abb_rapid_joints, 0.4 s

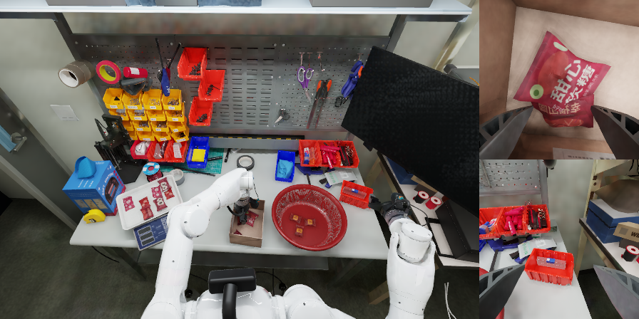R joints -143 -30 176 -104 74 59 4, 397 -638 260, 84 -28 -47, -32 -95 0, 77. L joints -24 -100 48 -54 -70 34 -66, 475 -48 18, -3 0 -100, -100 6 3, 64. Camera -126 -18 1120, 67 -3 -74, -6 -100 -2
T_ROB_R: MoveAbsJ [-143.3,-29.6,176.5,-104.0,74.0,59.4,3.7], vmax, fine, tool0;
T_ROB_R: g_MoveTo 77.2;
T_ROB_L: MoveAbsJ [-23.7,-99.7,48.4,-53.7,-69.7,33.8,-66.2], vmax, fine, tool0;
T_ROB_L: g_MoveTo 64.5;

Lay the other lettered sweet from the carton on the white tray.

T_ROB_L: MoveAbsJ [-26.4,-99.7,48.2,-54.1,-69.6,34.0,-68.6], vmax, fine, tool0;
T_ROB_L: g_MoveTo 23.9;
